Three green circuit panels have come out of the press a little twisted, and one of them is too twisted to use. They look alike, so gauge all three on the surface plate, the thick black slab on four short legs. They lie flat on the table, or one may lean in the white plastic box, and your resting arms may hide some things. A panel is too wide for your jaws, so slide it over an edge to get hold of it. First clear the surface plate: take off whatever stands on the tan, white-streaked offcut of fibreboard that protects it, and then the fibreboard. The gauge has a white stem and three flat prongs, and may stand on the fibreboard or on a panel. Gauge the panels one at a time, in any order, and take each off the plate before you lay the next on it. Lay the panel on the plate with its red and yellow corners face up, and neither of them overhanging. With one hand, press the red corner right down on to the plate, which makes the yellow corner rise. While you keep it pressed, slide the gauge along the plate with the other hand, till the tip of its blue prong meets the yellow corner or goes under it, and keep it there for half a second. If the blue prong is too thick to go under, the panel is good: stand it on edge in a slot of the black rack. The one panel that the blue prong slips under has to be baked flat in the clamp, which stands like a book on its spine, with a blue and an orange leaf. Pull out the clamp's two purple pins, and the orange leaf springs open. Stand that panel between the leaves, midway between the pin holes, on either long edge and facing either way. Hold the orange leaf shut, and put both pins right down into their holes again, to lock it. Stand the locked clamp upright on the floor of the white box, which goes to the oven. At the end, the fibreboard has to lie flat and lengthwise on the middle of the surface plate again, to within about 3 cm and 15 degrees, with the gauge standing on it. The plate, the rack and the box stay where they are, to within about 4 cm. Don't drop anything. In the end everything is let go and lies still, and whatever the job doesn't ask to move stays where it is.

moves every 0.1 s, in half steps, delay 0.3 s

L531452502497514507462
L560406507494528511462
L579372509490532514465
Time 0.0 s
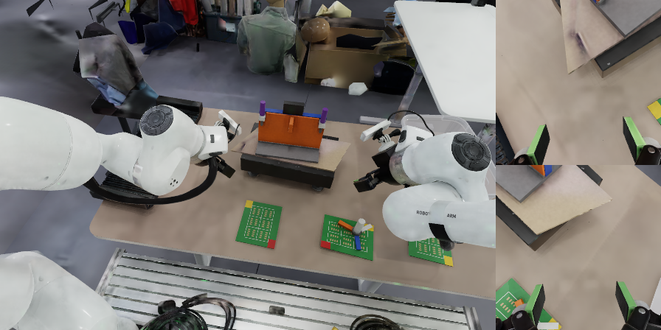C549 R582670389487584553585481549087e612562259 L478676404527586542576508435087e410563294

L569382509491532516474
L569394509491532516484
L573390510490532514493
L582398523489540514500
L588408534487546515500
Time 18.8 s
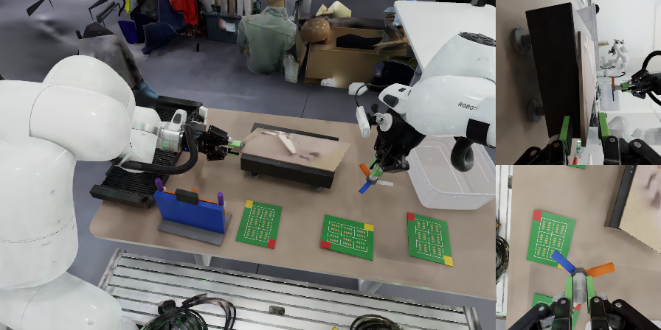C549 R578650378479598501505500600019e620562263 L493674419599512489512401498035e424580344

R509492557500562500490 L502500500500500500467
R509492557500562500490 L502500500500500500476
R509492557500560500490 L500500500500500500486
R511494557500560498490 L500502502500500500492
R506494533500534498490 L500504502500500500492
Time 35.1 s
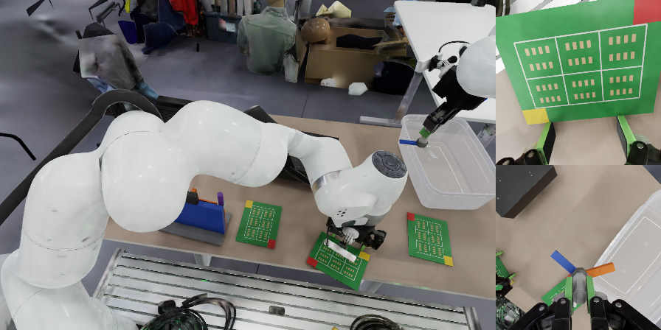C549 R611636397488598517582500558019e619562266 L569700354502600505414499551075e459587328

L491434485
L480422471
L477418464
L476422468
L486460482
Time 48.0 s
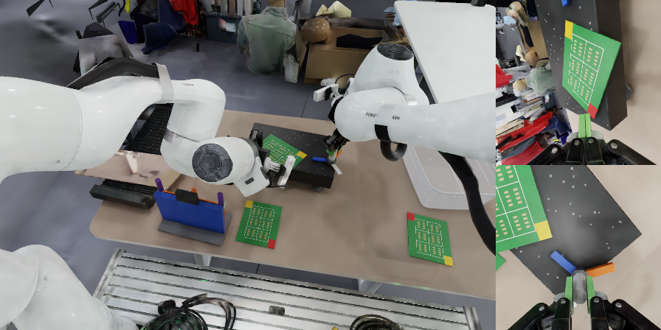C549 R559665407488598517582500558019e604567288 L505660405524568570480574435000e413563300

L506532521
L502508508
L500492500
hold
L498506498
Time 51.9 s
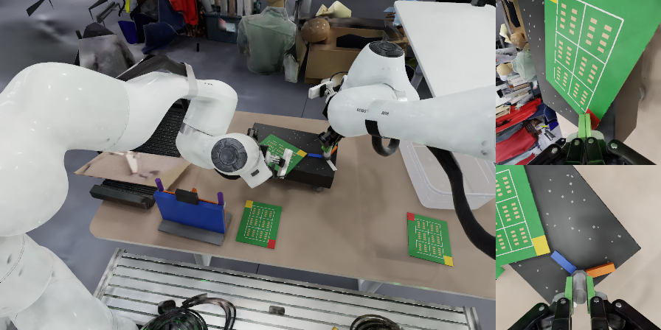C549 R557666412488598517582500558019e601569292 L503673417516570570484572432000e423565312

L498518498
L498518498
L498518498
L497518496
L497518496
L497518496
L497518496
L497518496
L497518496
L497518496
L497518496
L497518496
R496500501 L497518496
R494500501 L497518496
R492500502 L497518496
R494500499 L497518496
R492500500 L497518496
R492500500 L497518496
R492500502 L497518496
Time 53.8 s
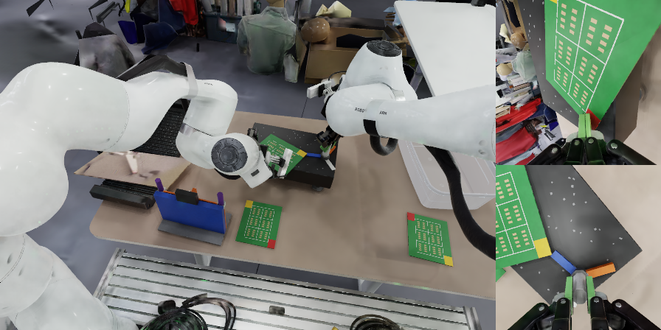C549 R556666412488598517582500558019e601569292 L503673417516570570484572432000e423565312

R492500502 L497518496
R494500501 L497518496
R494500501 L497518496
R498500498 L497518496
L497518496
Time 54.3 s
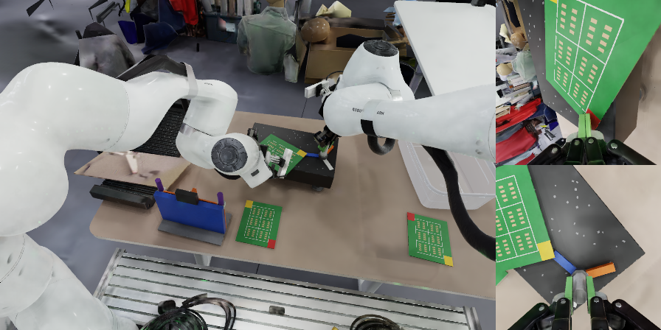C549 R554666412488598517582500558019e600569293 L503673417516570570484572432000e423565312

L497518496
L497518496
L497518496
L497518496
L497518496
L497518496
L497518496
L497518496
L497518496
L497518496
L497518496
L497518496
L497518496
L497518496
R518498499 L497518496
R534498496 L497518496
R532470498502512502490 L493488485496498501500
R516444501502524502490 L489456474494496501500
R502450508500542500490 L462442459485478499532
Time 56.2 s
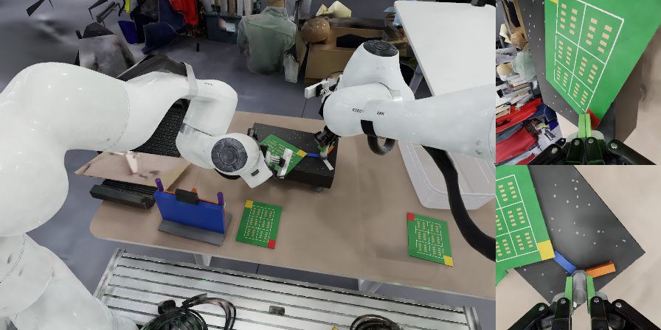C549 R556666412489598517582500558019e601569292 L503673417516570570484572432000e422565311

R502478512498556498490 L436444453477460496532
R502502520500560498490 L425474449467452498528
R499500518500562498490 L430478454467450496520
R501494516500562498490 L427478459467448498512
R501496516500562498490 L429476461469450496500
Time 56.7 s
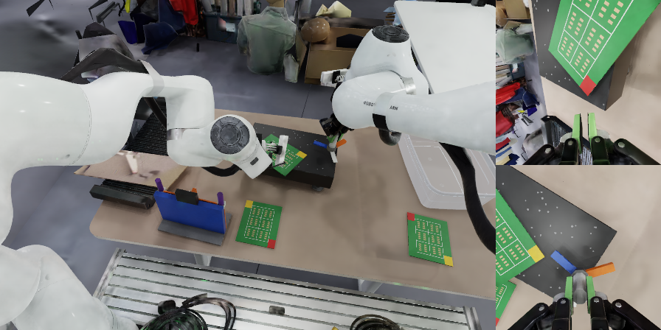C549 R560658414494598520597501525019e602568290 L494663410504578562502562422016e414563300

R499500516500562498490 L429474461469450496500
R501500518500560498490 L429476461469448496500
R501498518500560498490 L427476461467448496500
R501498516500562498490 L430476463469448496500
R499498516500562498490 L427476461469448496500
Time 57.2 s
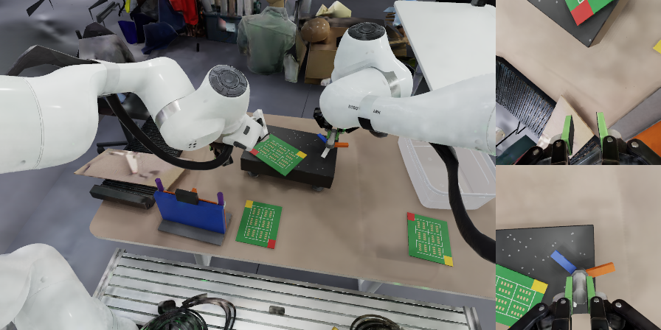C549 R560658417507598520594500467019e598571294 L475658398484593532544536418032e406563294

R497498517500562498490 L429474461469450496500
R499498516500562498490 L431474460469450496500
R499498516500560498490 L430474463469448496500
R499498516500560500490 L430476463471448495500
R499500515498562500490 L430476463471448495500
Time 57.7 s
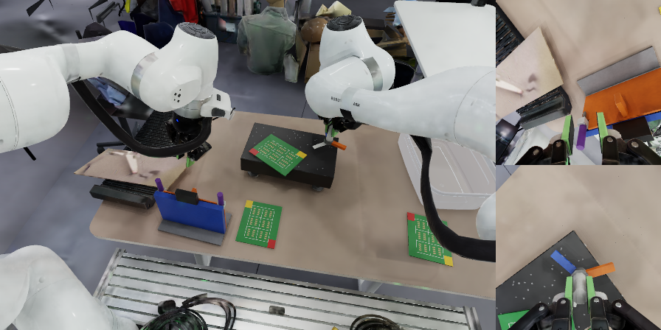C549 R560658421517598513560500420019e592576301 L456652388481598494580512442032e404564293

R499504515498562500490 L459486479483470497500
R497506517498562500490 L491494496496494499500
R496524513500548500490 L509500502
R498540511500534500490
R499540504500518500490 L493500503
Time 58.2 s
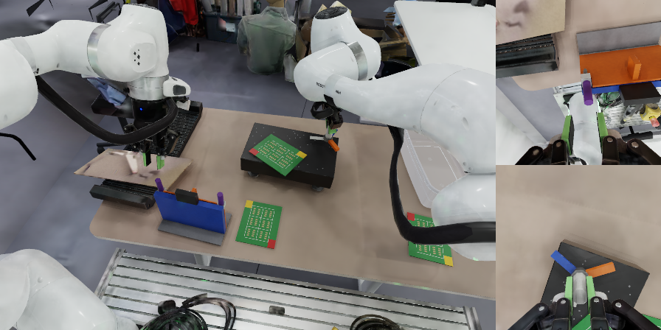C549 R561659424522598501506500400019e587584310 L441647379492594467597499474032e403564293

R498528502 L496500503
R498510500
R498510500
R498510500498500500531
R498510500498500500531
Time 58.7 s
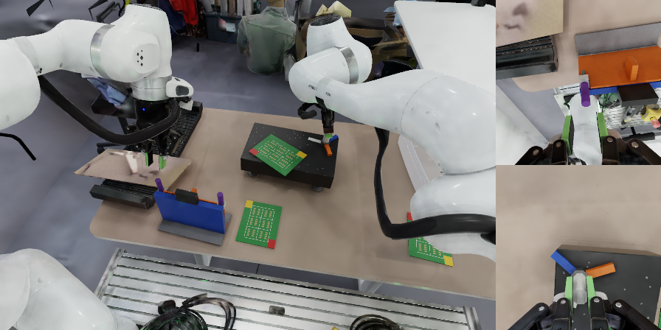C549 R560666426522598497485500401019e584589315 L441648380492594467596499474032e403564293

R498510500498500500531
R498502502500500502522
R500496500500500502513
hold
hold
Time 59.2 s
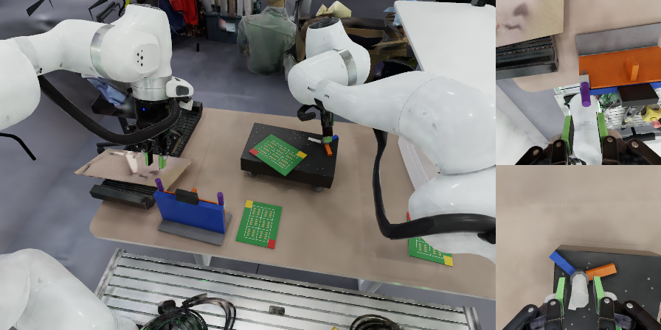C549 R560667426522598496485500401041e584590315 L441648380491594467596500474032e403564293

hold
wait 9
L503520504477500506500
L505540507454500513500
L512554518442500515500
L514550518446500514500
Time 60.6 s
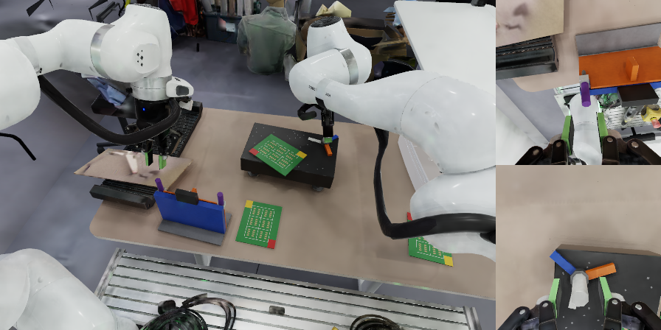C549 R560667426521598496485500401050e584589315 L441648379491593465597500474032e405564296

L501528496467500506500
L496520491486498501500
L494518481
L495520474
L497518486
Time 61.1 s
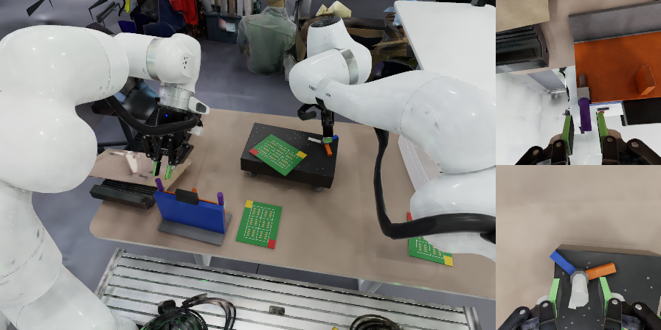C549 R560667426521598496485500401050e584589315 L442660380481571432596501473032e422568323

L501506496
L502498502500500500468
L502498500500500500468
L500500500500500500471
L500500502500500500480
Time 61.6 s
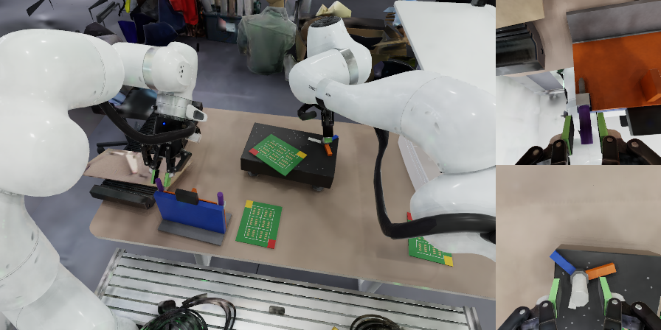C549 R560667426521598496485500401050e584589315 L441663376482571432597500474030e421568321

L500500502500500500486
L500500502500500500486
L500500502500500500486
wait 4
L500492500
L500484500
L500476500
L500476498
L499478496
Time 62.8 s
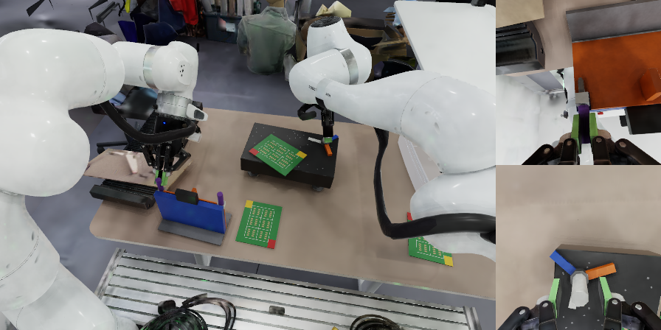C549 R560667426521598496485500401050e584589315 L441663377482571432597500474013e421568321

L499480496
L499480496
L499480496
L499478496
L499476496
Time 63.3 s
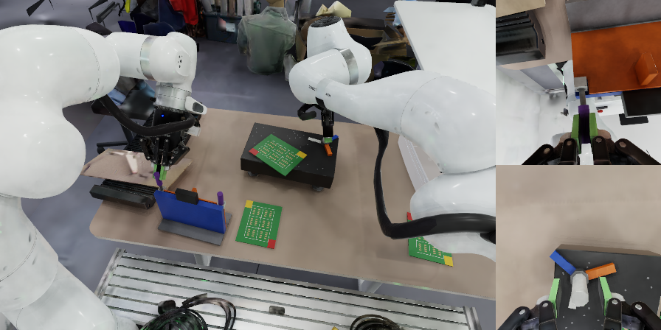C549 R560667426521598496485500401050e584589315 L442657377482571432597500474013e420567320

L499472496
L497468496
L497478496
L497492496
L499502494
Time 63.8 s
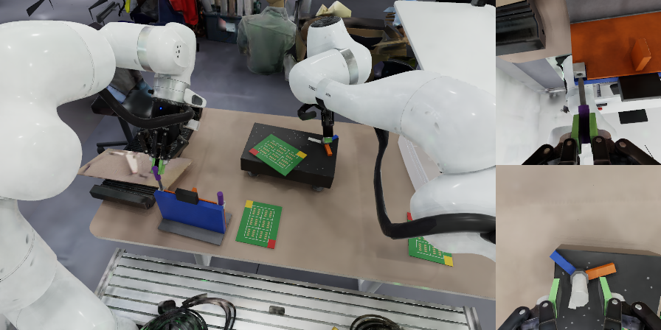C549 R560667426521598496485500401050e584589315 L442651377482571432597500474013e420567319

L499502496
hold
hold
hold
L486500525520504506490
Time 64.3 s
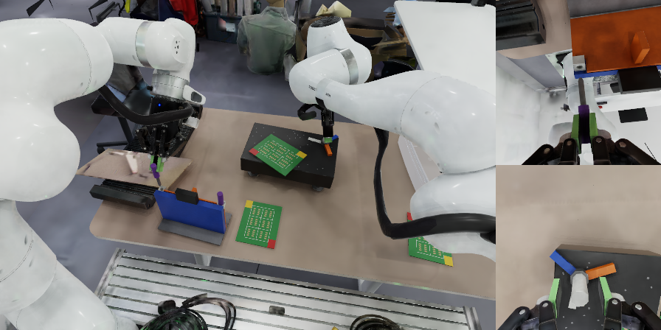C549 R560667426521598496485500401050e584589315 L441649377482571432597500474013e419566317

L472500554539506513490
L460516555554508518490
L453538540557508520490
L448560536562508517490
L446556539563506512490
L443552542563506500490
L443554543564506492490
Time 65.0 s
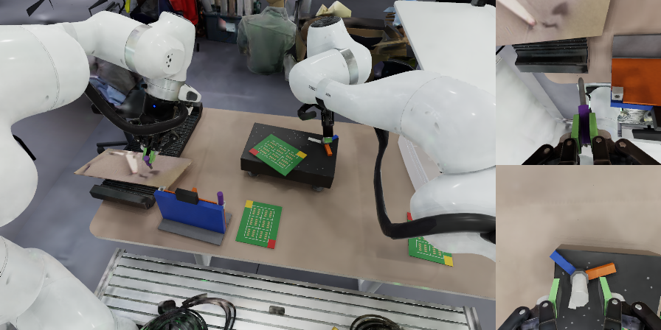C549 R560667426521598496485500401050e584589315 L432654389468589467593524474013e411564305

L444554545561506480490
L447554543558508471490
L451552542554508463490
L451550540551508460490
L457554539547508460490
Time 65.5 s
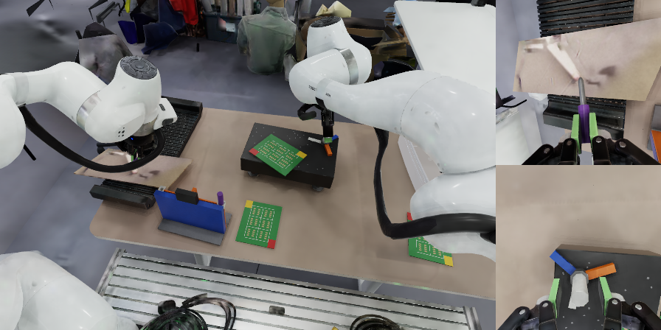C549 R560667426521598496485500401050e584589315 L420665400470594517594532486013e398565283

L457556541545508461490
L475568529530506476490
L487576517516504487490e581480660
L499552504507500493490e552492602
L500522502e518500541
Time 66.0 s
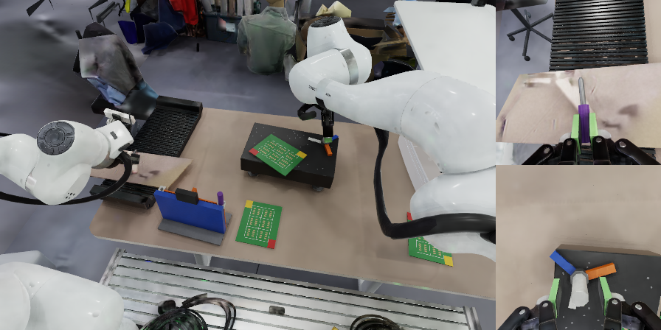C549 R560667426521598496485500401050e584589315 L408679411504581559599504488013e397566283

L496496503
L498494502
hold
L500504500
L498506500
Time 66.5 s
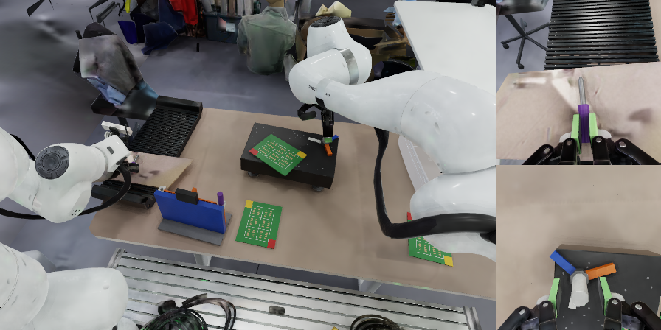C549 R560667426521598496485500401050e584589315 L407687412508577563599500488013e406563301

L498508500
L498508502
L498508502
L498508502
L498508500
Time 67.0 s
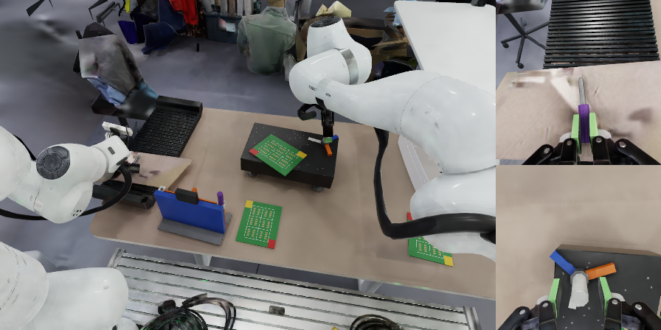C549 R560667426521598496485500401050e584589315 L407688412508577563599500488013e407563302

L500500500
hold
hold
hold
hold
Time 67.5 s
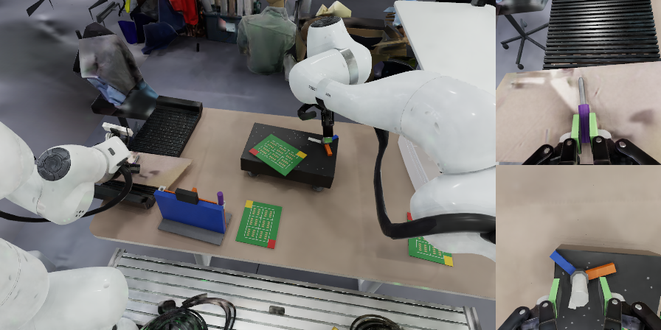C549 R560667426521598496485500401050e584589315 L407688412508577563599499488013e407564303

hold
L500500502502500500516
L500500500502500500516
L500502500500500500516
L498502500500500500508
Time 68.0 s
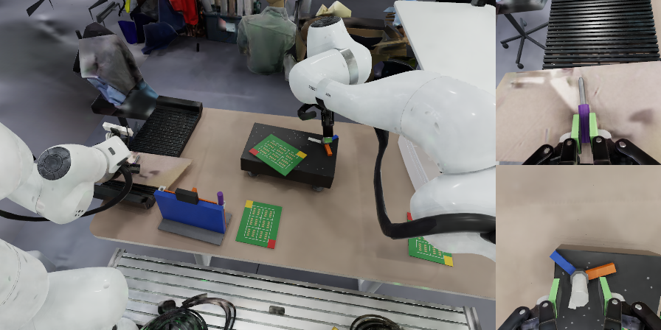C549 R560667426521598496485500401050e584589315 L407688412508577563599499488013e407564303

hold
hold
hold
hold
hold
